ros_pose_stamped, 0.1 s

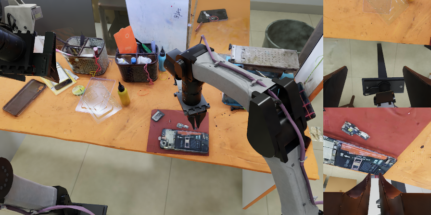R 299 -50 65, -4 -4 -100, 37 -93 2, 12. L 271 348 306, 47 -2 -88, -3 -100 1, 87. Camera -76 -2 712, 55 8 -83, 8 -100 -4
right_pose: {position: {x: 0.2988, y: -0.0498, z: 0.0645}, orientation: {x: 0.982, y: 0.187, z: -0.025, w: 0.016}}
right_gripper: {position: 0.0116}
left_pose: {position: {x: 0.2713, y: 0.3477, z: 0.3056}, orientation: {x: 0.970, y: -0.010, z: 0.244, w: 0.010}}
left_gripper: {position: 0.0869}

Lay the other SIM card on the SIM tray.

right_pose: {position: {x: 0.2901, y: -0.0331, z: 0.0821}, orientation: {x: 0.998, y: 0.063, z: -0.003, w: 0.006}}
right_gripper: {position: 0.0078}
left_pose: {position: {x: 0.2715, y: 0.3477, z: 0.3057}, orientation: {x: 0.970, y: -0.011, z: 0.245, w: 0.010}}
left_gripper: {position: 0.0870}
